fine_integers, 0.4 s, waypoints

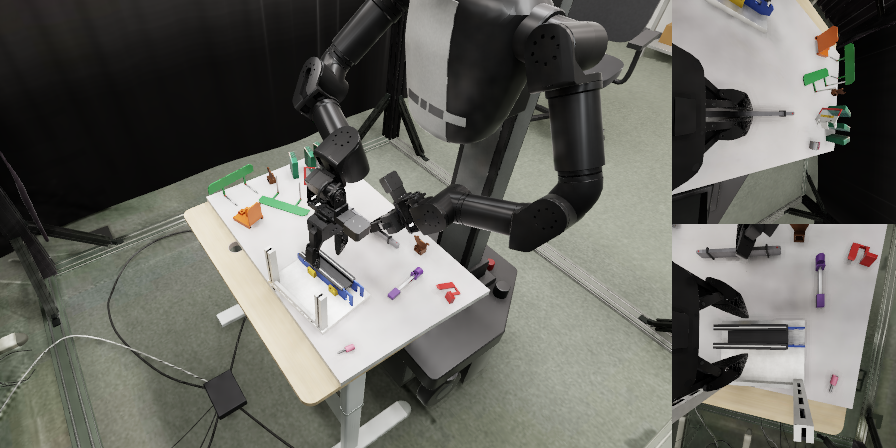R 379 -3 80, 0 2 -100, 99 17 0, 69. L 159 -95 16, 9 -71 -70, -99 -13 1, 10. Camera 788 645 964, -40 -59 -70, -83 56 0
37915,-330,7974,-20230,-23902,-174,6876,15867,-9465,1633,18811,-16536,7789,974

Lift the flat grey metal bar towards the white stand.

37932,-262,8055,-20163,-24036,-94,6894,15891,-9515,2853,18735,-16449,7853,0
